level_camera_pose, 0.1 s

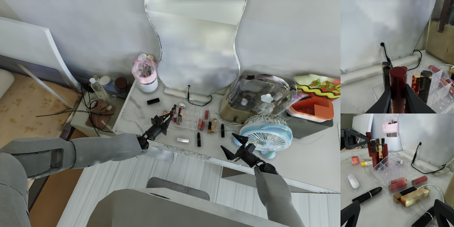R 298 836 216, -71 6 70, 70 0 71, 89. L 2 816 347, 66 6 75, 75 0 -67, 17. Base. Head 15 66. Camera 931, 0 92 40, 100 0 0
R574709304429506570570500571089 L501704337566506575575500433017 B500500500 E500500

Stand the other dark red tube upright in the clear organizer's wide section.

L501707335567508574574500433012
